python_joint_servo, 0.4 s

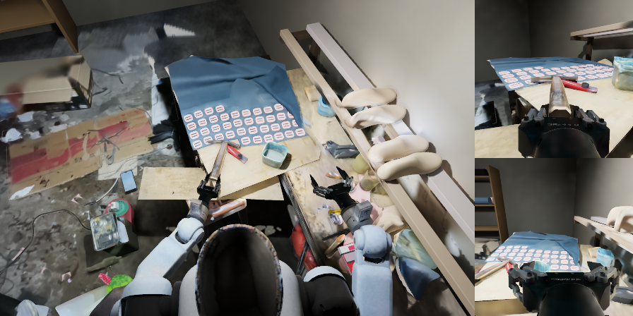R joints -95 64 72 135 38 -35 -25, 420 -329 236, 94 25 -25, 26 -97 1, 103. L joints 61 -57 7 -108 -30 9 -22, 526 77 20, 91 -30 -28, -32 -95 0, 40. Camera -25 4 1171, 48 -2 -88, -5 -100 0
right.servo_j([-1.651, 1.121, 1.250, 2.360, 0.668, -0.608, -0.428])
right.gripper.move(0.103)
left.servo_j([1.067, -0.999, 0.115, -1.879, -0.529, 0.165, -0.390])
left.gripper.move(0.040)

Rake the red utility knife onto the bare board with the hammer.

left.servo_j([1.187, -0.967, 0.117, -1.965, -0.470, 0.138, -0.376])
left.gripper.move(0.000)
